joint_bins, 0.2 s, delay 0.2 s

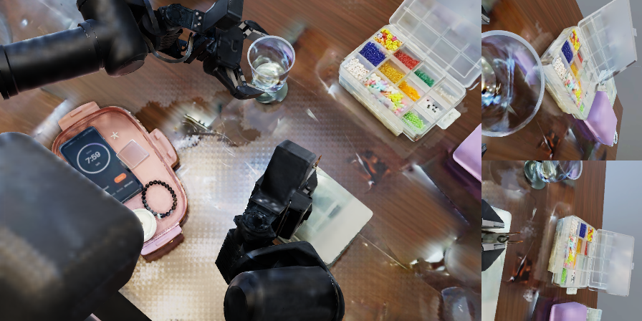R joints 5 -11 21 -138 -46 68 -54, 409 -80 155, 80 7 -59, 9 -100 1, 16. L joints -36 33 -48 -74 30 17 -34, 575 95 74, 45 -74 -50, -86 -51 0, 106. Camera 93 -199 1027, 30 22 -93, 60 -80 0

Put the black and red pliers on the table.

124 123 130 130 119 124 121 0 128 128 128 128 128 128 128 255
